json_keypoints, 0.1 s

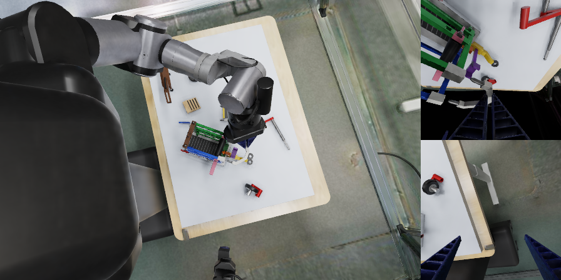R 201 -292 153, 24 15 -96, -28 -94 -21, 103. L 351 44 163, 4 -34 -94, 99 12 0, 9. Camera 211 -50 995, 4 16 -99, 97 -24 0
{"right": {"points": [171.5, -309.8, 267.6, 217.7, -234.5, 165.7, 183.8, -349.6, 139.4]}, "left": {"points": [345.5, 84.4, 276.0, 364.8, 45.5, 163.2, 336.3, 42.1, 163.2]}}

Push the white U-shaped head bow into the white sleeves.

{"right": {"points": [171.7, -309.8, 267.6, 217.9, -234.3, 165.8, 183.9, -349.8, 139.4]}, "left": {"points": [344.8, 82.0, 277.5, 359.9, 42.2, 164.8, 340.0, 39.9, 164.7]}}
